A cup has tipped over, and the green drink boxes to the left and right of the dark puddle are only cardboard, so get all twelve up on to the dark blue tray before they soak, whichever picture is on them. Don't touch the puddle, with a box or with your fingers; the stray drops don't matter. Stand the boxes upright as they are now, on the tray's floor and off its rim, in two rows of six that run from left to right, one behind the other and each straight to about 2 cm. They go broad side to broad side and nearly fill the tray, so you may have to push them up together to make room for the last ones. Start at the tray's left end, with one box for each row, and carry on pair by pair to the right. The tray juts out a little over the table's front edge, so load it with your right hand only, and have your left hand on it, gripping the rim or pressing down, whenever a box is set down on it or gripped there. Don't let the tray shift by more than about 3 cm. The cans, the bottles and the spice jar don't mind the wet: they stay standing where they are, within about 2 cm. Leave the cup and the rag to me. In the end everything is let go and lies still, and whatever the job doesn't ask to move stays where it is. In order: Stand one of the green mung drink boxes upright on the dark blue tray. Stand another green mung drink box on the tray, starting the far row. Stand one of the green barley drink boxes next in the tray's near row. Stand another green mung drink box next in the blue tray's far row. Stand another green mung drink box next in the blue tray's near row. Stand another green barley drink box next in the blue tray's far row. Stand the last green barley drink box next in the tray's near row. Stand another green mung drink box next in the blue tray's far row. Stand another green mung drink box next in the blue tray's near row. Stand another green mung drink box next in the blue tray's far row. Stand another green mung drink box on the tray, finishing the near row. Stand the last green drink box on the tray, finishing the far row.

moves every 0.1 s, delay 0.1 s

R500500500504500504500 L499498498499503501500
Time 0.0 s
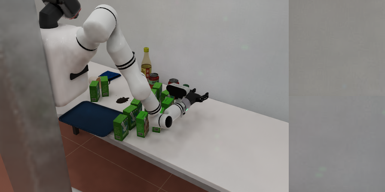C530 R568657535564505576576497436062e492606462 L403650630543496590590496457063e360603537

R500500500507501509500 L499495496498505501500
R501499500509501510500 L490490496496508503500
R501498501509501510500 L488488494495511504500
R501498500509501510500 L485485494495513505500
R501498500509501510500 L486485493495513506500e451465510
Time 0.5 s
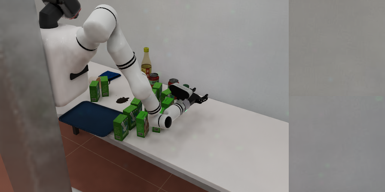C530 R567657535564506576574518436062e494605462 L403647626556503583583495445063e341595544

R497493498502499508500 L488485491495514507500e457465506
R493487497495497505500 L488488489495514508500
R490471495489495507500e581423510 L488488489496514507500
R488460492485494508500e574409510 L489486489496514507500
R481457489482493510500e562402510 L491485489497514507500e482464507
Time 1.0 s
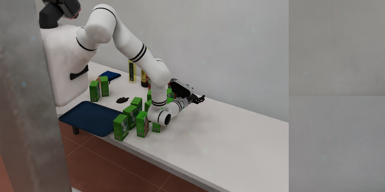C530 R563657534560517578574525438062e510590465 L399640619573517566567496426063e324577549

R478455487481493510500e547399509 L491484489497514507500e484466505
R476456487481493510500e532403507 L489489486497514508460
R476462489482493510500e517411505 L489488486498515509460
R478470491484494508500 L492484487499515508460
R477477491485495507500 L491484488499515508468e495473504
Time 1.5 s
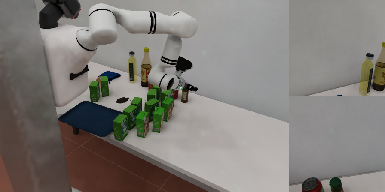C530 R550643527545551574577520440062e527551468 L396634611585530544547496412026e319561554

R475481491485495508500 L491485486499514507480e495477501
R474483490485495507500 L488489483499514508494
R473485491486495507500 L489489483499514508500
R471487491486496507500 L491485485500515508500
R471489491486496507500 L490486484500515508500
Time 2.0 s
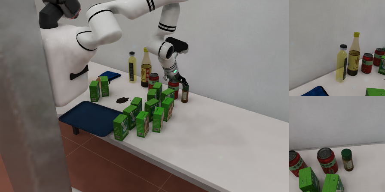C530 R536637521530575559580514442062e521523468 L391628603588543520524497403000e319549557

R468490492486496507500 L491486484500515508500e499484499
R468491491486495507500 L491487483500514508500e498486497
R467491492486495507500 L486491481501514509500
R468492492486496506500 L487490482501514508500
R466492492486495506500 L491486484502515507500
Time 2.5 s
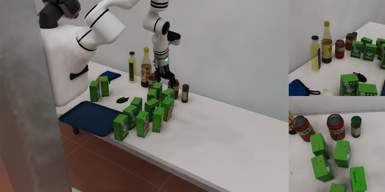C530 R520634514516591538582509444062e510506470 L386622593584555498498498400000e320540558

R466493491485495507500 L491487482502515508500
R468493490485496507500 L491486483502514508500e500486498
R469494489485496506500 L490487483502514507500e499488496
R468495488484496506500 L486491481502514508500
R470495489486497505500 L489490483502513507500
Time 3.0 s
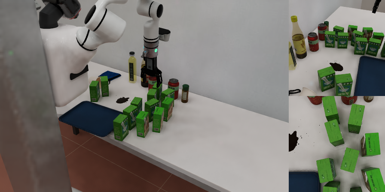C530 R504631508502599513584505447062e498499477 L381616584573565479473499404000e322533558

R476495491488497504500e498502506 L493488487503511505500
R480496492490498504500e505504502 L493492489502509505500
R494498494495498502500 L496495494502505503500
R492499494495499502500 L498496495501504502500e497497497
R490499495495499502500 L497496495501505502500e497498497
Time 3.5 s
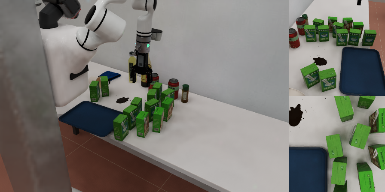C530 R494629504495600496586502449062e495499481 L379612579564572471459500409000e324527557

R490499496495499502500 L495498493501504503500
R492499496495500501500 L496498494501503502500
R492499497496500501500e505504502 L498496497501503501500
R492499496496499501500e507504500 L498497497501504501500
R495499495497499501500 L498497497501504502500
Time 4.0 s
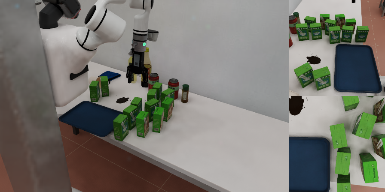C530 R489629502493599488586500450062e495501484 L377611576559574468453500412000e323525556

R495499496497500501500 L498497497501503502500
R497500498 L499498497
hold
hold
hold
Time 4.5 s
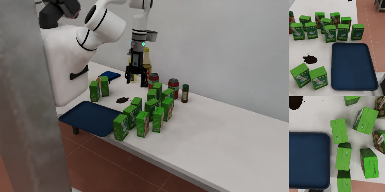C530 R488629501492599485587499450062e495501485 L376610575557575467450500414000e324524556

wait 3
R497504498500500499500 L504510496
R494509495500499498500 L509521491
R493511493500498497500 L512528487499500499500
R493511493499498497500 L513530486
R493511494499498497500 L513531485499500498500
R493511494499498497500 L513530485
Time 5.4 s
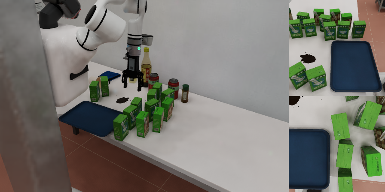C530 R484633499495599484587496450062e492502489 L381621571557575467450501414000e323528557

R493511493 L512531484
R494512493e493506511 L513531485498500499500
R494512493499499499500 L514530485
R493512493 L515530485
R493511492499498499500 L514530484499500498500
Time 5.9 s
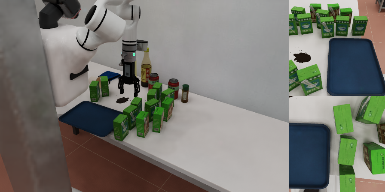C530 R481639496498599483587494452062e487505495 L387637564558574466450500413000e323537559

R493511492 L514531484e499529501
R493511493498499500500 L514531483
R493512493498499501500 L515530483498500498500
R492512493498499502500 L514530484
R492512493 L514531485
